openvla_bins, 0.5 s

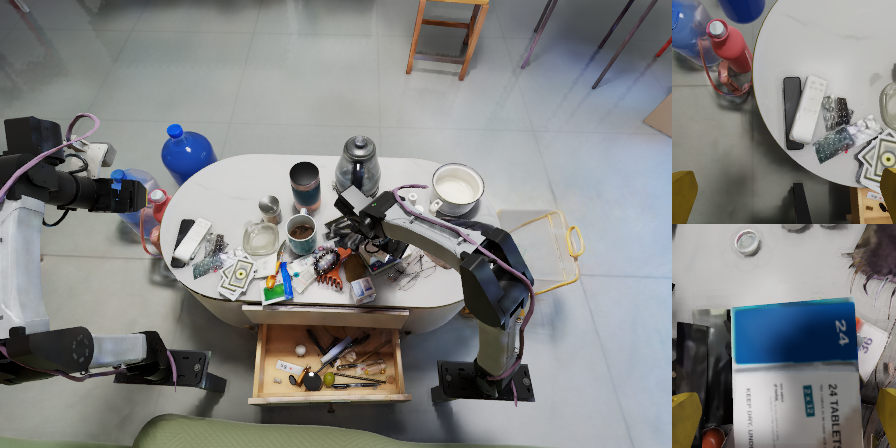R 121 32 920, 23 14 96, 84 47 -27, 89. L -450 -53 723, 3 3 100, 100 2 -3, 94. Camera 901, -1 -50 -87

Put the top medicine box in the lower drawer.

128 130 130 128 128 128 238 128 128 128 128 128 128 255
